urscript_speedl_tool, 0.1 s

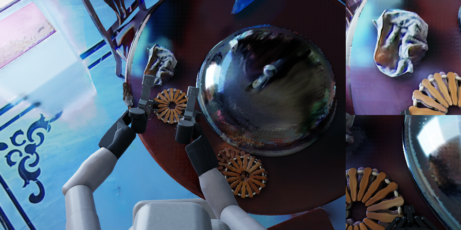R 77 1258 489, 16 77 62, 97 -1 -24, 0. L -105 1256 534, 14 77 63, 97 1 -23, 0. Camera 1272, -1 94 35, 100 1 0

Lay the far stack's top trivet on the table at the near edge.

speedl(in_tool([0.002, 0.001, -0.005, 0.00, 0.00, 0.00]), a=5) # right
rq_move(255) # right
speedl(in_tool([0.003, -0.008, -0.003, -0.02, 0.00, 0.00]), a=5) # left
rq_move(255) # left
